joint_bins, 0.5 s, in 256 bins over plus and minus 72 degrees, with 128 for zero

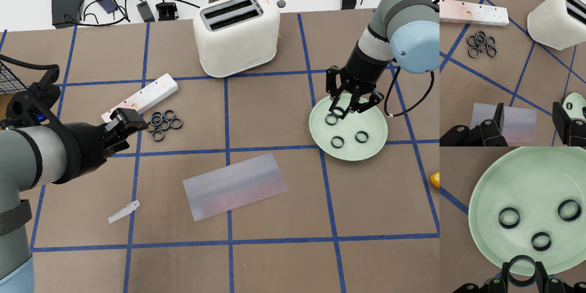R joints 82 -64 89 -101 -80 36, 598 -278 97, -25 21 -95, -71 -70 3, 32. L joints -89 -69 -131 -35 68 -36, 456 155 297, 56 -33 -76, 34 -75 57, 54. Camera 181 -21 813, 42 4 -90, -3 -100 -6

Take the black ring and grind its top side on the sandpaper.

133 142 105 190 159 107 0 94 81 116 218 166 74 158
